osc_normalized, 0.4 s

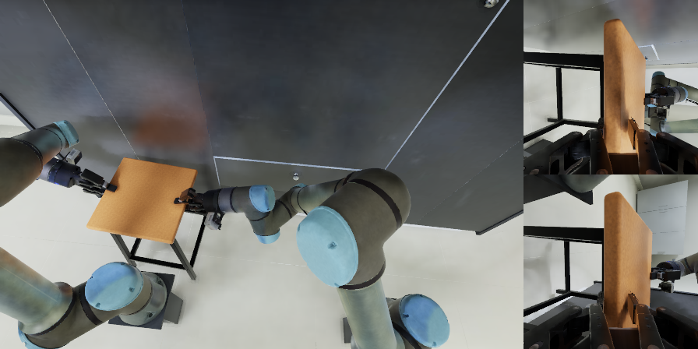R 276 302 351, 7 90 -43, 4 43 90, 34. L 293 537 361, -7 -90 -42, -3 -42 91, 35. Camera -104 19 1160, 54 3 -84, 10 -99 3

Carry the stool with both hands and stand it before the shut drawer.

[0.002, -0.017, 0.084, 0.000, 0.000, 0.000, 0.24, 0.001, -0.022, 0.086, 0.000, 0.000, 0.000, 0.23]
